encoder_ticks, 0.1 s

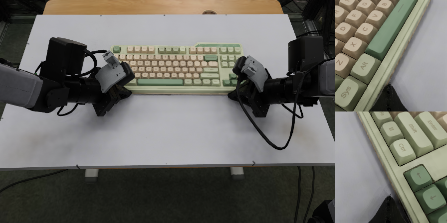R joints -1 104 43 -5 -43 -55, 343 -207 33, 33 66 -68, 89 -46 -1, 0. L joints -24 110 46 16 28 30, 352 64 33, 34 -68 -65, -90 -43 -3, 0. Camera -15 -25 589, 49 -2 -87, -2 -100 2
2031,3227,2542,1989,1563,1427,0,1778,3298,2576,2226,2368,2392,0

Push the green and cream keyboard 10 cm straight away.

2022,3198,2532,1960,1560,1416,0,1778,3267,2556,2215,2369,2392,0
